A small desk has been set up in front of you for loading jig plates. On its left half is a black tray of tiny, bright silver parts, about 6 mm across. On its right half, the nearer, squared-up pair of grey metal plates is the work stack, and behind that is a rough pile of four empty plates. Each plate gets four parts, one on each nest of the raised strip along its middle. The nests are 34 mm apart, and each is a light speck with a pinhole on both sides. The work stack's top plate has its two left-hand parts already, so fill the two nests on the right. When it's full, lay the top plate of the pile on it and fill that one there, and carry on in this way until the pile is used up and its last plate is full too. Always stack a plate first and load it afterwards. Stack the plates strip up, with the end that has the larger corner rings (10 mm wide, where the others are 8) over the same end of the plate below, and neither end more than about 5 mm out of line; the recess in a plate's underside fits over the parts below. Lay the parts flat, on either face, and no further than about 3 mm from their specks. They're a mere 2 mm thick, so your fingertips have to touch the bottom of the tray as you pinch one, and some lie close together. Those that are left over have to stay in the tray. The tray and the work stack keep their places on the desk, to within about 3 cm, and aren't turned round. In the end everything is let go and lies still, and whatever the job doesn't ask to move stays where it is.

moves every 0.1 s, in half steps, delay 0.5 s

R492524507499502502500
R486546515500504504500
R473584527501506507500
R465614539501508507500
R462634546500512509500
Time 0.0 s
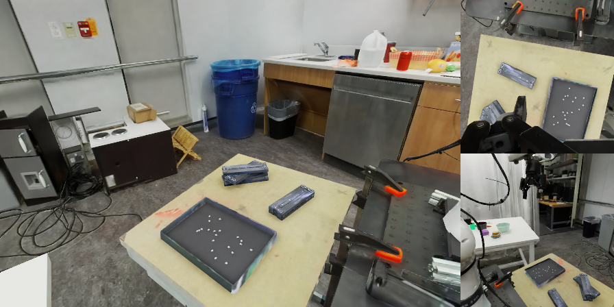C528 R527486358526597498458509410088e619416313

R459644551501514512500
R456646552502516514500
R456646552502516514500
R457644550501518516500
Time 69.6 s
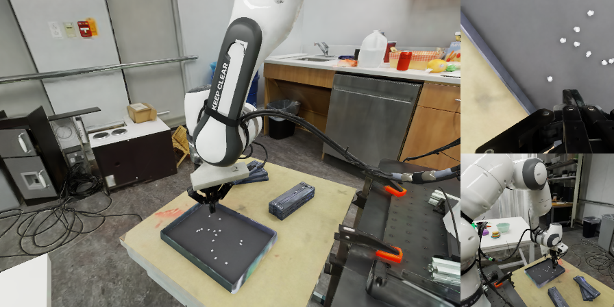C528 R484614386499600501406499466004e545457354

R669472515497462501496
R640480510497468501496
R616486504497472501496
R577496498499478502496
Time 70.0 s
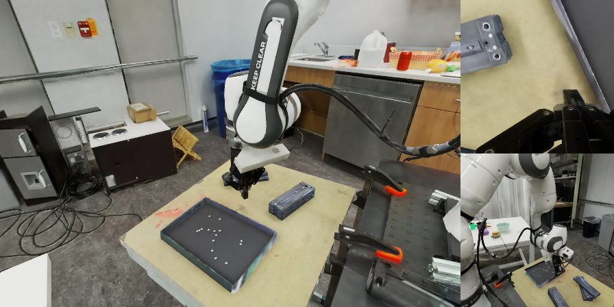C528 R509610394500600501411500455004e555448360

R550504494499482502496
R525508490499486502496
R514514489499488502496
R511510492499488502496
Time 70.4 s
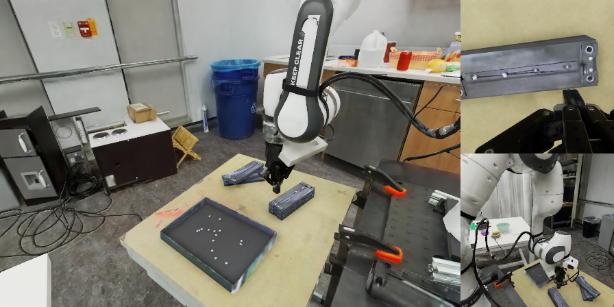C528 R532610399500600500417500444004e564445367

R510504494497488501496
R508498497497490501496
R505496498499490502496
R504494500499490502496
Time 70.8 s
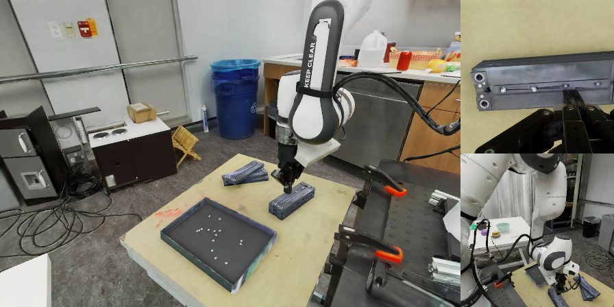C528 R539612399500600500420500441004e567445370

R507494499499490502496
R507496499499490502496
R507498499499490502496
R507498499499492502496
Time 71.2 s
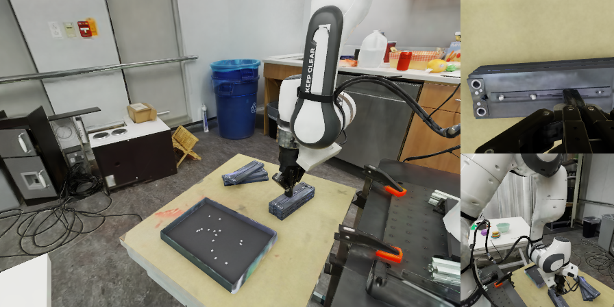C528 R540614398500600500420500440004e566447371

R505500498
R504502497
R503502495
R502500496
hold
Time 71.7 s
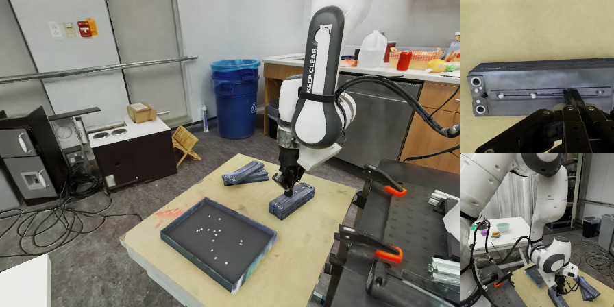C528 R540614399499600500422500438004e566447371

hold
hold
hold
hold
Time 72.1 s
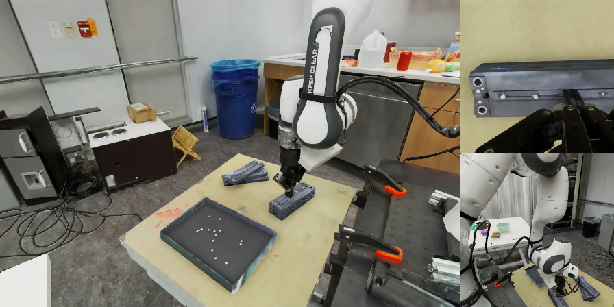C528 R540615399499600500422499437004e566447372

hold
R500498496
R500498496
hold
hold
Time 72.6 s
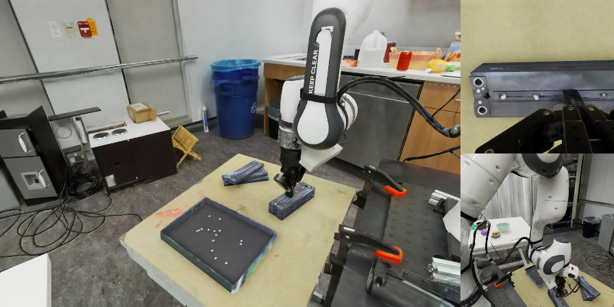C528 R541615399499600500423499436004e566447372

hold
hold
hold
hold
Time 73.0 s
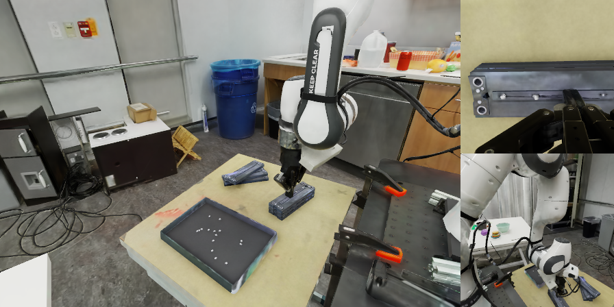C528 R541615398499600500423499436004e567447373

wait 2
R499498502501502498514
R499498502501502498512
R499498502501502498512
hold
R499470502
R499442502
R457428492
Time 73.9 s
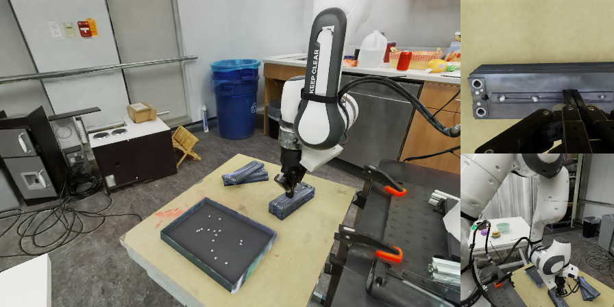C528 R541615398499600500423499436008e567447373

R419424480
R375442469
R347464462
R334486462497504496500
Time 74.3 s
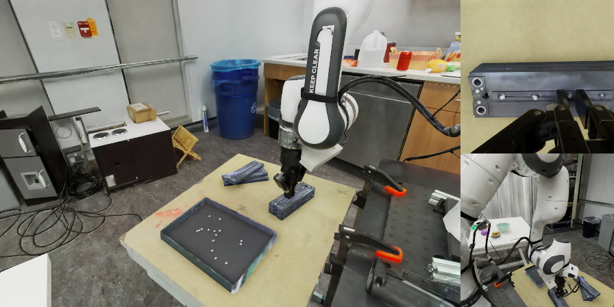C528 R540614399498600500423499436016e567446372

R330504465496504496500
R332520470496506496500
R332536474496506496500
R339562478496506496500
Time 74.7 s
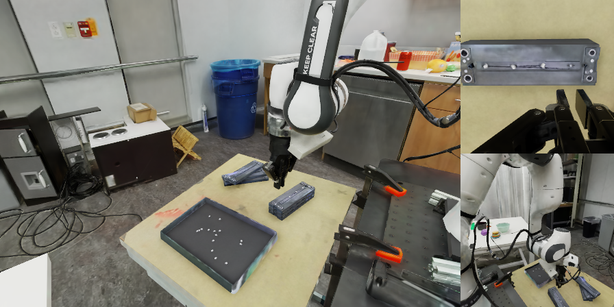C528 R529604398498600501424499435016e568440365

R344582476496506496500
R377598481496506496500
R406608487497506496500
R443602494497506496500
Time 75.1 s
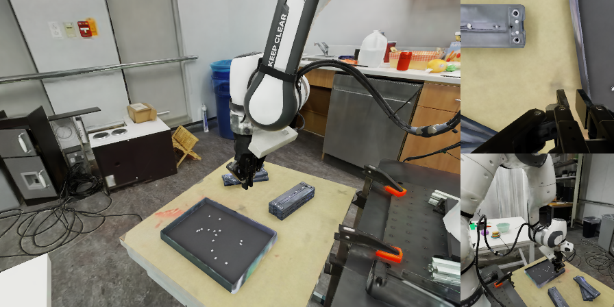C528 R505600392498600501424499435016e560441358

R467592499497506496500
R480572504497506496500
R485556504499506497500
R486540502499506497500
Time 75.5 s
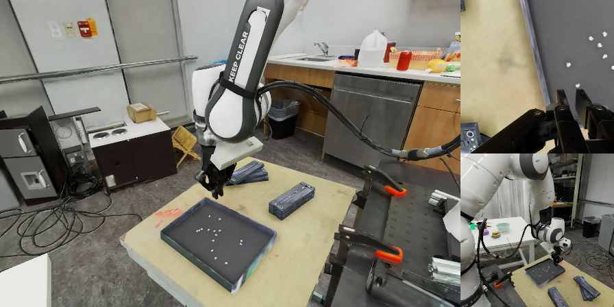C528 R485606388498600501424499435016e551451357

R487530500
R489524499
R490522497
R493522496
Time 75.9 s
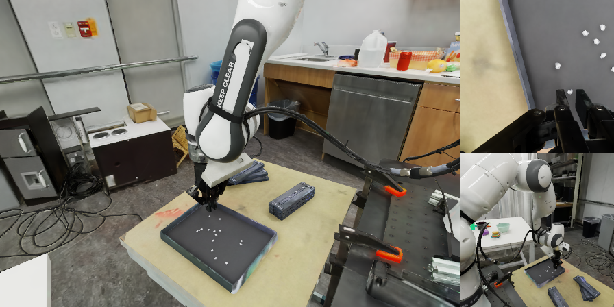C528 R481617388499600500424499435016e545460359

R494524495
R496522496
R497518496
R498512499
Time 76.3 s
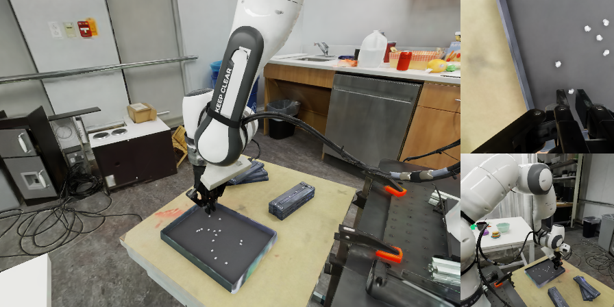C528 R480619388499600500424499435016e544463359

R500510500
R500510500
R501510498
R501510498
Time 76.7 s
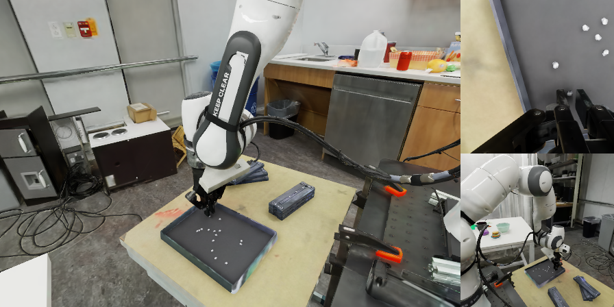C528 R479621388499600500423499436016e543464359

R501508498
R501506498
R501504498
hold
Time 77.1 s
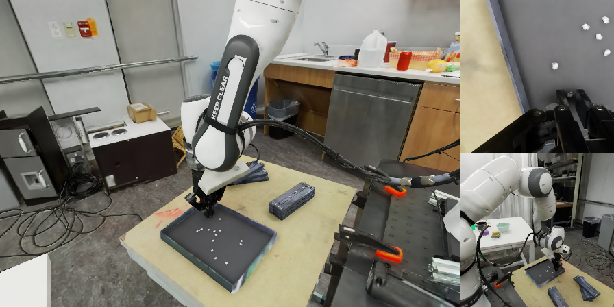C528 R479622388499600500423499437016e542465359

hold
hold
R501502498500500500484
R501502498500500500484
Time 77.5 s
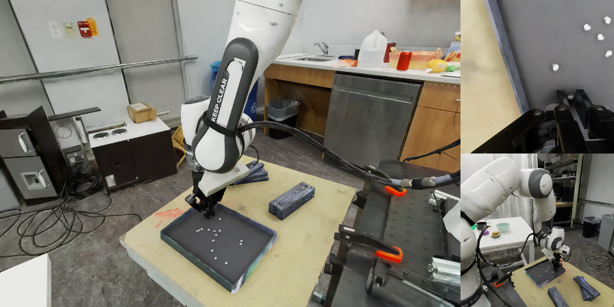C528 R479623388500600500423499437016e542466359

R501502498500500500486
R501502498500500500495
R501472498500500500495
R501444498500500500495
R538414501
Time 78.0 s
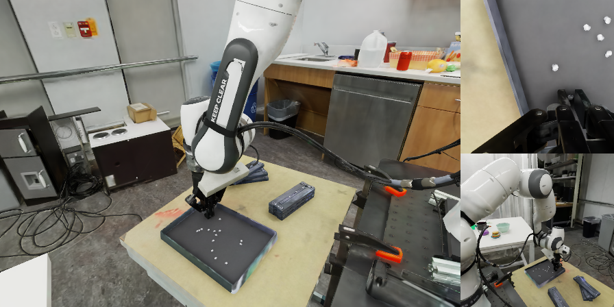C528 R479623388500600500423500437009e542466359

R576386504
R631392507
R671406507
R693430507
R700448506498494504495
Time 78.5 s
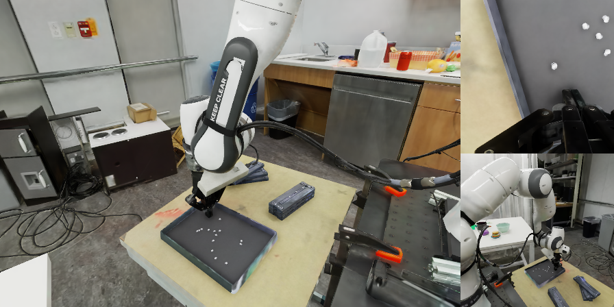C528 R478622388499600500423500437005e543465359

R695464503500492504495
R689472502499492506495
R659482499502492505495
R633488497502490505495
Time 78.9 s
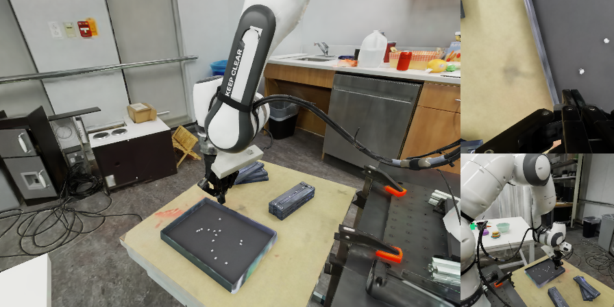C528 R492611391501600500421501439005e550453359

R588498494502490505495
R553508493501490507495
R523510494501490507495
R509514496501490507495
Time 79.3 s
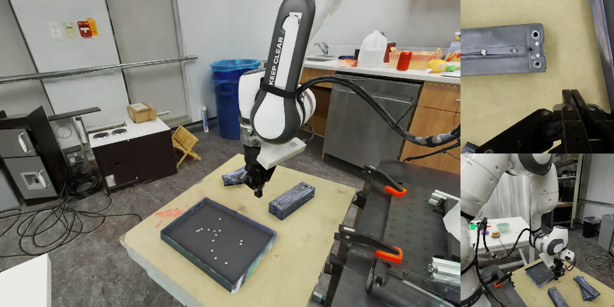C528 R519609393502600499420501440005e559445362

R504512496502490505495
R502508496502490505495
R500502500502490505495
R497498501504490506495
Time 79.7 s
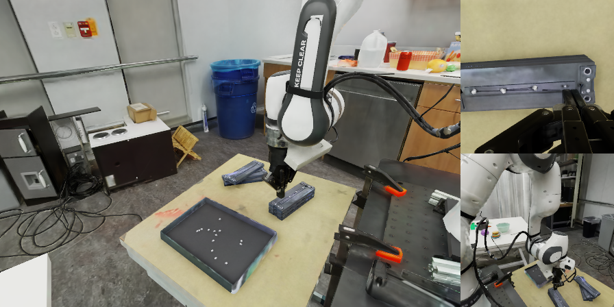C528 R533611394502600499420501440005e563444366

R496498503504490506495
R496498503502490505495
R502500501500492504495
R503502499501494503495
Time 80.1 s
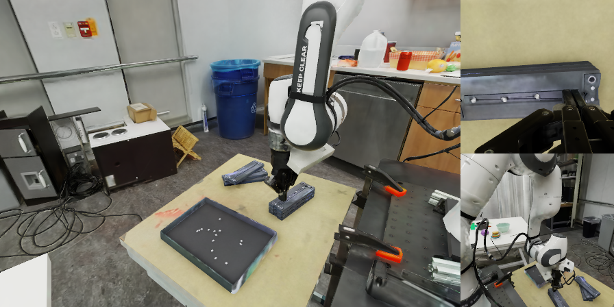C528 R534613393502600498420501440005e562446367

R504502500
R504504497
R504504497
R504504497
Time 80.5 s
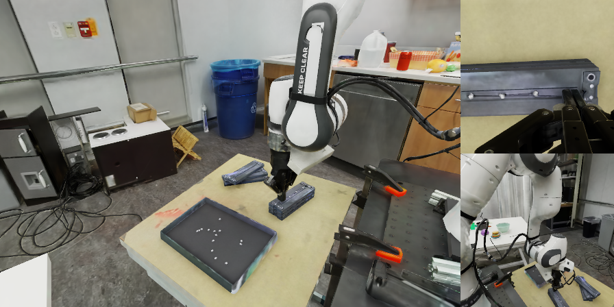C528 R533614393501600499421500438005e562446367

hold
hold
hold
hold
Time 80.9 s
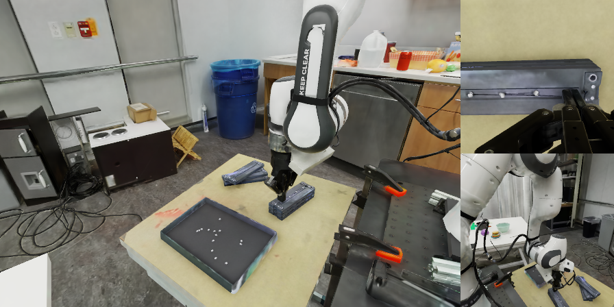C528 R534614393500600500422500437005e562447368

hold
R503496499
R503494499
R503494499499500502514
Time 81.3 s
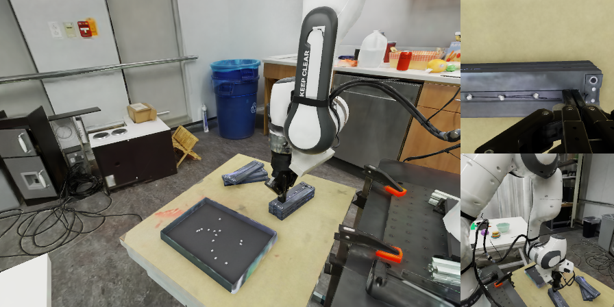C528 R534615393500600500423500437005e562447368

R501494498499500502511
R500494500499500502510
R499494497
R497466496
R497436496
R494410508498512499540
R493392519498524499540
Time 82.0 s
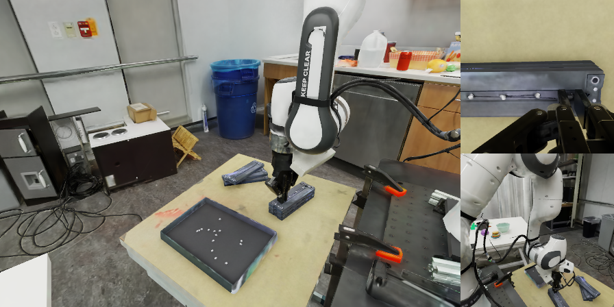C528 R534615393500600500423500436015e562447368

R488394537497540496540
R483404547497554496540
R476426557496572498540
R467442566495584497535
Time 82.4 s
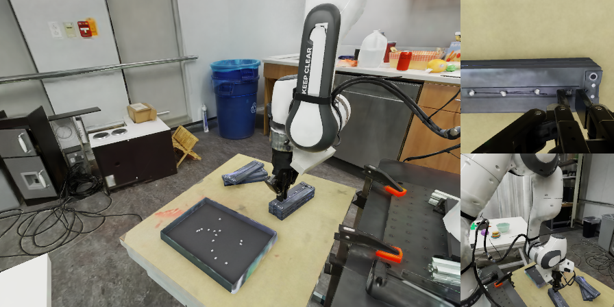C528 R533612394498600500423499437017e564445367

R462460573495598497526
R458472580495608497518
R454480580495614497509
R447488579494618499500
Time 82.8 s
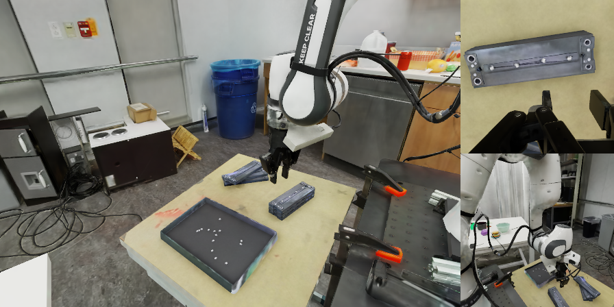C528 R532599401498600502414499450048e571436363

R446498578494612499500
R445506575495608497500
R450512564495594497500
R452514552495584497500
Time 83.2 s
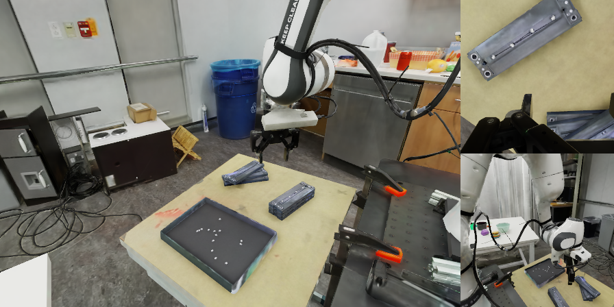C528 R529592414498600502400498493078e572435361

R458514535494570499500
R462512523494562499500
R469508509494542499500
R471506499496528500500
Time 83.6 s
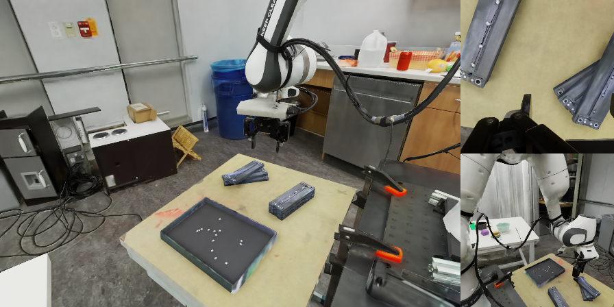C528 R525589426499600502411498545078e568437362

R475504492496516500500
R477504488494512499500
R477502488494510499500
R479502489494510499500
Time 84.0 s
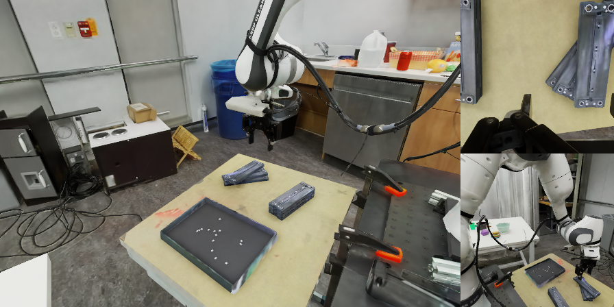C528 R522590433499600503430498571078e564441363

R479502492496508500500
R485504495
R495504497
hold
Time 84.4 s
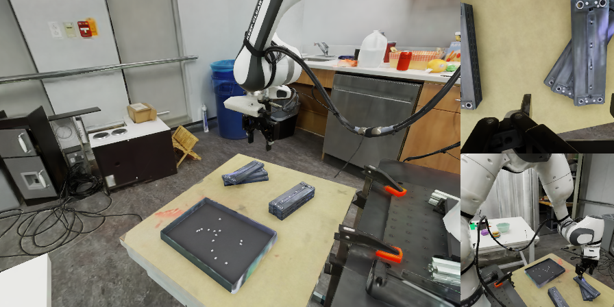C528 R521591434499600502434498575078e563442363

R505500503
R504498502
hold
hold
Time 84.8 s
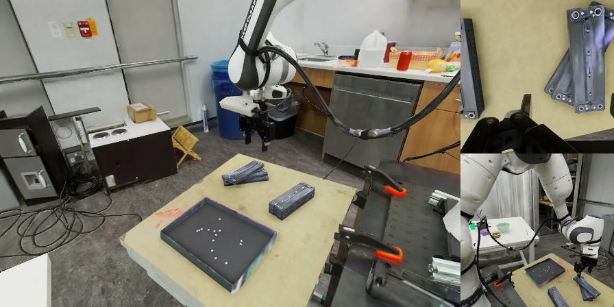C528 R518591433499600500437499578078e561443362

hold
hold
hold
hold
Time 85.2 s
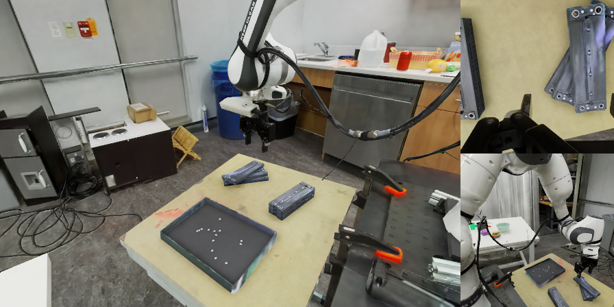C528 R519591433500600500437500578078e561443362

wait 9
R481508515500496500500
R460516531500492500500
R448558541500488500500
R444604550501482498500
R461632543502482496500
R476642535502482496500
R486622529504486497500
R487598527504490500500
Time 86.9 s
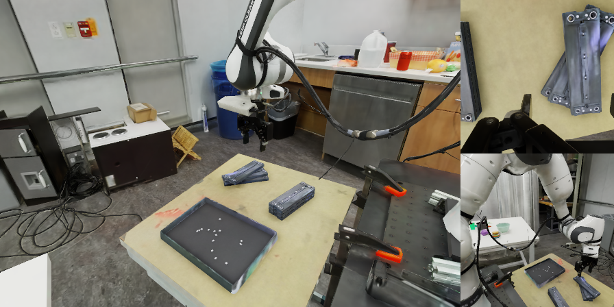C528 R516591434499600500437499577078e560445363

R488570523504494500500
R488550521504494502500
R488534519505496503500
R492526516505496503500
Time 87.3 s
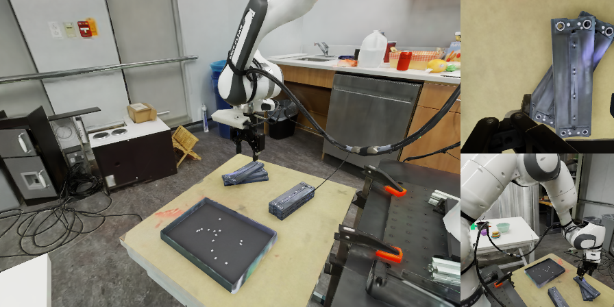C528 R511604437500600499431501573078e556455369

R493520514505496503500
R494520513
R494518513
R496520512
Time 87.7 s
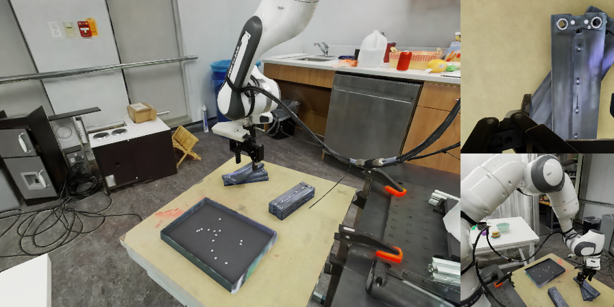C528 R510613438501600498430502571078e553463372

R497518510
R497514505
R498508504
hold
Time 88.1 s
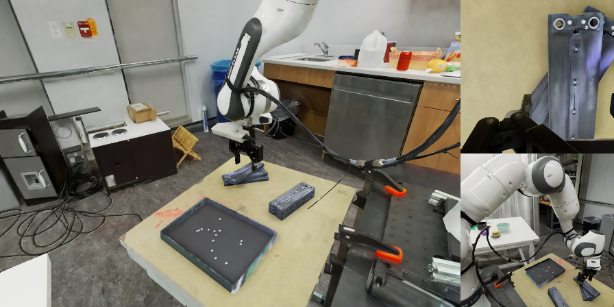C528 R510613439500600499429501571078e553464373

hold
R498496499
R501496498
R502496496
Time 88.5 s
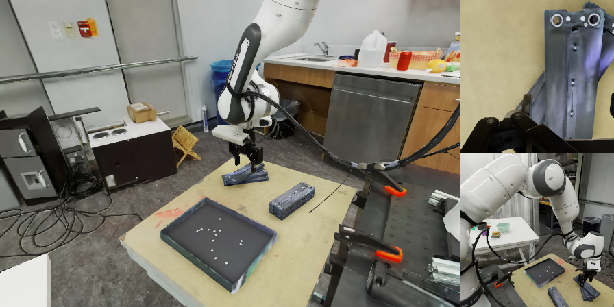C528 R510616440500600500428499570078e553465373

R502496496
R502496496
R502496496
R502496496
